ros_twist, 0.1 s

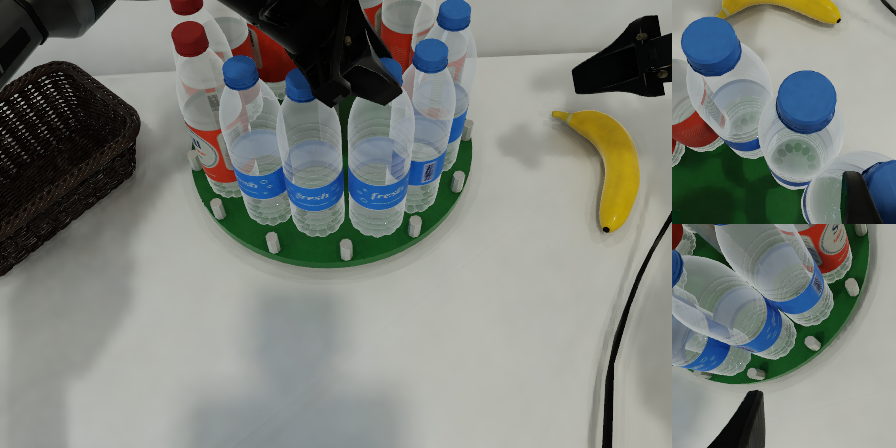R 349 -225 251, 43 52 -73, 43 -83 -34, 100. L 343 -17 265, 7 -65 -76, -99 -12 1, 30. Camera -8 10 587, 54 3 -84, -1 -100 -4

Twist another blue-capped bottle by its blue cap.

right_twist: {linear: {x: 0.000, y: 0.000, z: 0.000}, angular: {x: 0.00, y: 0.00, z: 0.00}}
right_gripper: {position: 0.100}
left_twist: {linear: {x: -0.002, y: 0.011, z: -0.087}, angular: {x: 0.04, y: 0.02, z: -0.21}}
left_gripper: {position: 0.022}
